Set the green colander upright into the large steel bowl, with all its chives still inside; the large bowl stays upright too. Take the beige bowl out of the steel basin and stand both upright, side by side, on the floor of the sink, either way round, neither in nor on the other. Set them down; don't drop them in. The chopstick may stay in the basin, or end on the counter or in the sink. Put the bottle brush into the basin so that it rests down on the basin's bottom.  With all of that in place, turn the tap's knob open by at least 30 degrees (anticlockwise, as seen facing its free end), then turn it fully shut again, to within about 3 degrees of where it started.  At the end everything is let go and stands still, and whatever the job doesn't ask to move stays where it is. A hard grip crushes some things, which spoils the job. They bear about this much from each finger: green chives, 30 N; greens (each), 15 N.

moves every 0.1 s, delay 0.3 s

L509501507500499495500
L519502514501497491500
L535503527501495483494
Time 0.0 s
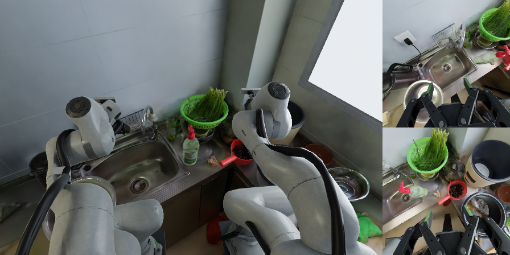C545 R563675423492589546599500516087e574631273 L422672404494586550599498514088e460630258

L545503535502493478494
L550504540502494475491
L550504540502493475500
L549506540501493476492
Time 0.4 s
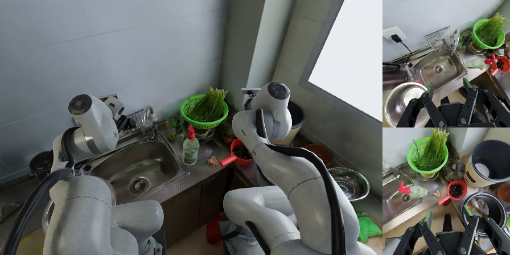C545 R563675423492589546599500516087e574631273 L434673413510585552594475522081e455625263

L548508540501493478500
L547514542499493481493
L545518542498492484500
L541522543496493488492
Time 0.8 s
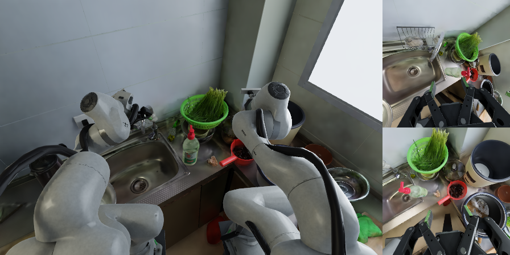C545 R563675423492589546599500516087e574631273 L452675427531578555580447530075e446616274

L539525542496493491500
L535530542494494495494
L534532541493494498500
L532534541492494499494
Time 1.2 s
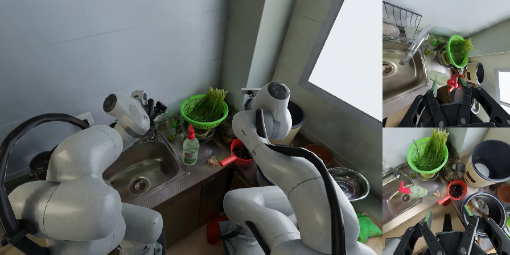C545 R563675423492589546599500516087e574631273 L472685446541572556561433542065e442606300

L532534541492494499500
L532534540492494499493
L531533540492495499500
L523525531494496500500
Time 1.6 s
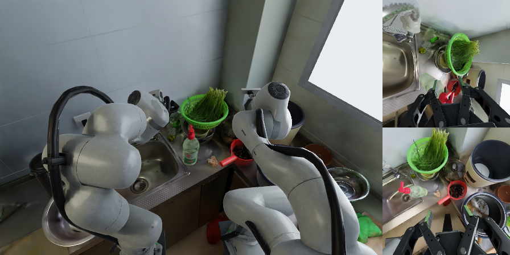C545 R563675423492589546599500516087e574631273 L486700463538578550556437555059e450604326

L516518522495497500500
L507505509
L503501502
hold
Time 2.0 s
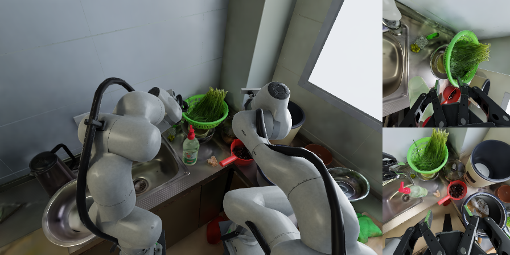C545 R563675423492589546599500516087e574631273 L496711476536582545551442564056e457608344

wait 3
L504508503
L508515506
L513526513
L516531517
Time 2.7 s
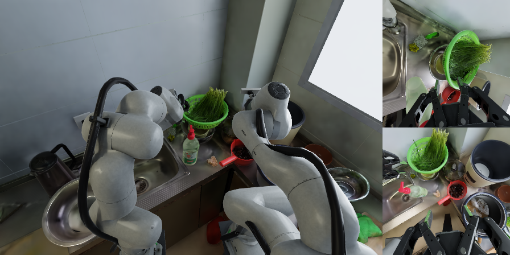C545 R563675423492589546599500516087e574631273 L497712476536582544551443564056e458609347

L514529517
L511523515
L507514511
L506512509
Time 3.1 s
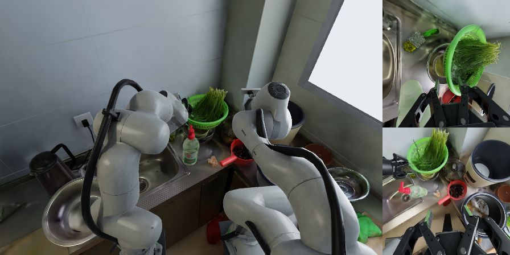C545 R563675423492589546599500516087e574631273 L502724481535582544551443565056e462614356

L503506505
L501502503
L500499501501500500460
L500500501501500500460
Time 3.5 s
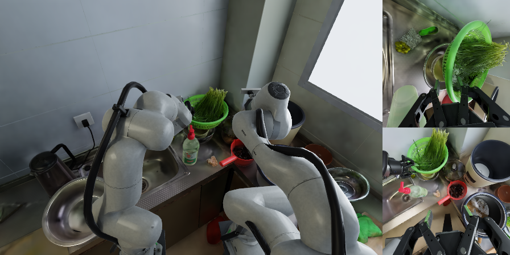C545 R563675423492589546599500516087e574631273 L505729484536582544551443564056e464617361

L500501500500500500460
L500501500500500500460
L500501500500500500465
L500501501500500500475
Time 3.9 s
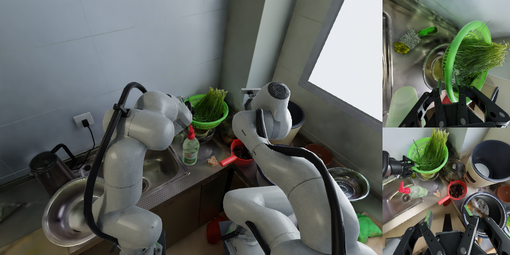C545 R563675423492589546599500516087e574631273 L505729485536582545551443564039e464618361

L500501501500500500483
L500500501500500500483
L501488499501501499483
L502475498
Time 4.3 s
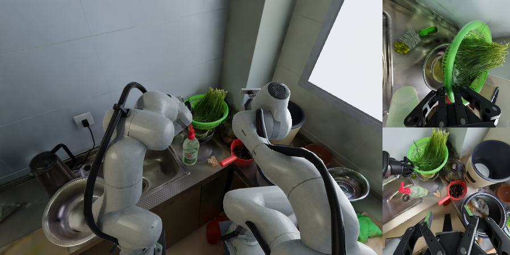C545 R563675423492589546599500516087e574631273 L505729485536582545551443564018e464617361

L502464496
L501464494501501499490
L500479497
L501492499
hold
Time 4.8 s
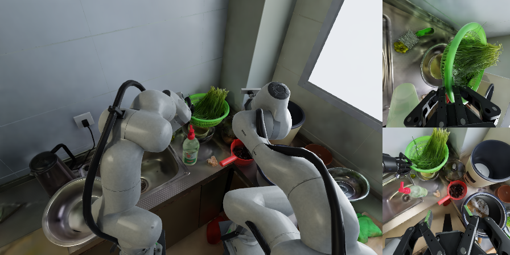C545 R563675423492589546599500516087e574631273 L505720484537581545552442563018e463615357

L501496502
L501494502
L501495501
L501496500
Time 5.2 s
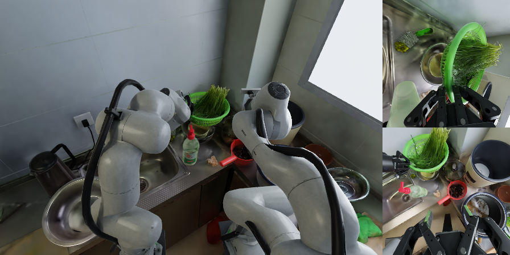C545 R563675423492589546599500516087e574631273 L505718483538581545552441562018e462613355

L500498500
hold
hold
hold
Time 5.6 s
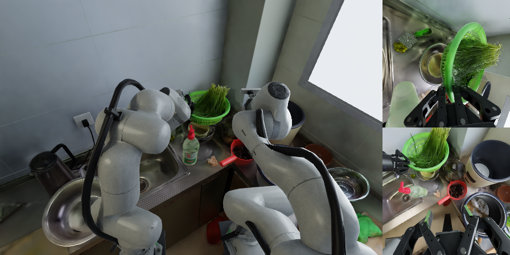C545 R563675423492589546599500516087e574631273 L505717483538581545552441562018e462613355

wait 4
L496489498
L491479496
L483459491
L479450488
L476444486
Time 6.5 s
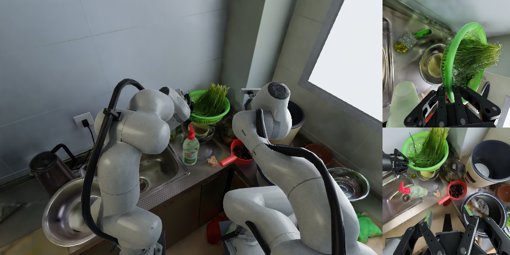C545 R563675423492589546599500516087e574631273 L504714483538580546551440562018e461612353

L475446485
L472452480500501500490
L469454475
L466462466
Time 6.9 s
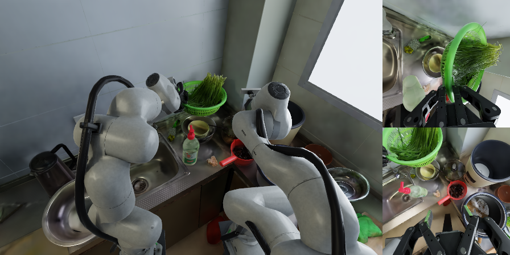C545 R563675423492589546599500516087e574631273 L494690478538580546551440562018e453606337

L465467462499502501490
L464477456499503501490
L463482454500503500490
L462486452500502500490
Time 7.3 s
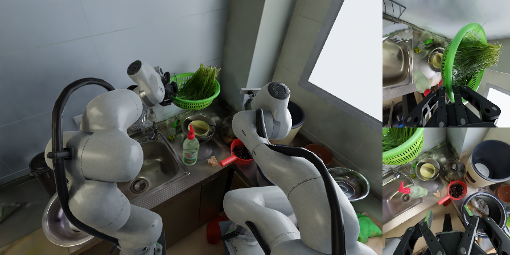C545 R563675423492589546599500516087e574631273 L481672465539580546552440561018e446604318

L462487451500503500490
L462490451500503501490
L461493452
L460497451500502501490
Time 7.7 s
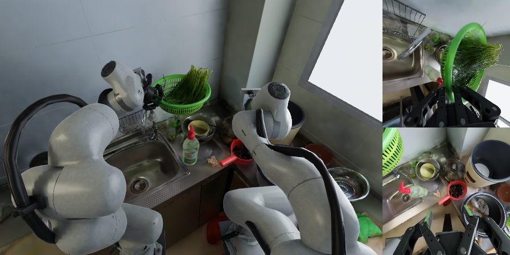C545 R563675423492589546599500516087e574631273 L465665445542580544554440558018e441606297

L460499451
L459503452499502500490
L460506453
L460509453
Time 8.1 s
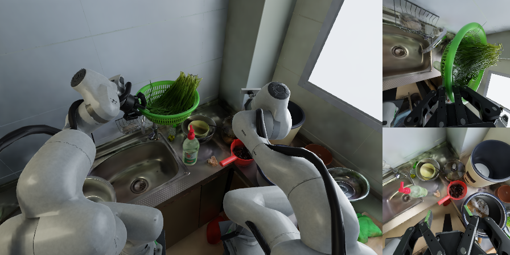C545 R563675423492589546599500516087e574631273 L449662424543580543556440556018e440614278

L460509453500501500490
L460510452
L459511453
L459513454
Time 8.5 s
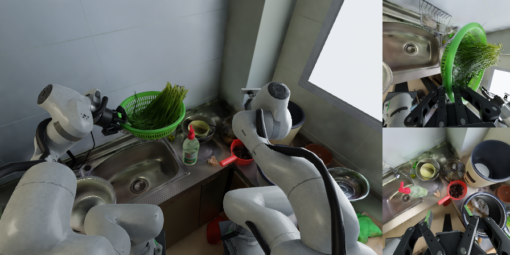C545 R563675423492589546599500516087e574631273 L434665407543580542557440556018e442623265

L459514455
L458516457500499500490
L458517457
L458520457499498500490
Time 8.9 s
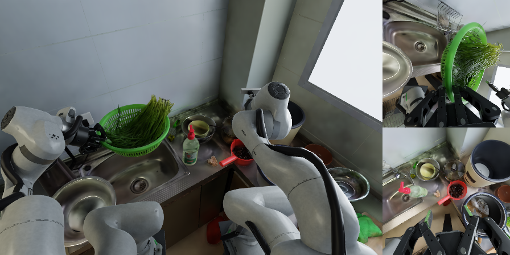C545 R563675423492589546599500516087e574631273 L415671385543580542557440555018e448632255

L458521458499497500490
L457521460500497500490
L457522460499497500490
L457522459499497500490
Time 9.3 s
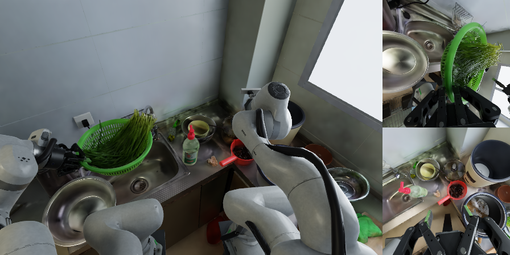C545 R563675423492589546599500516087e574631273 L399678369542580543556440557018e453635253

L457522460499498500490
L458522459499498499490
L458522459499497499490
L458526463
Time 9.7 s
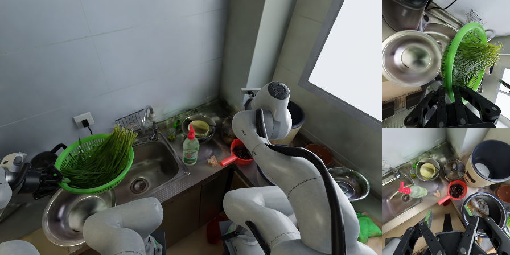C545 R563675423492589546599500516087e574631273 L381688352539580546553440559018e453635253

L460532465
L467544480
L474550491
L484543499499502500490
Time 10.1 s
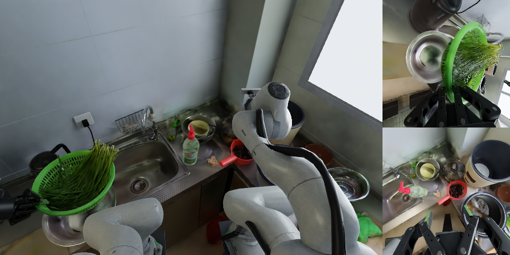C545 R563675423492589546599500516087e574631273 L364699335538580547551439561018e447634254

L489530498
L495511497
L498503497
L501498497
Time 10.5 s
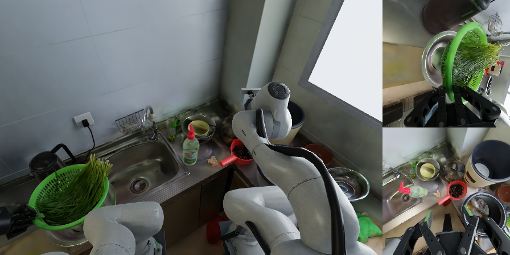C545 R563675423492589546599500516087e574631273 L355717332539580547552439560018e436634254

L501498497
L501498497
L501498498
L501498499
L500499499
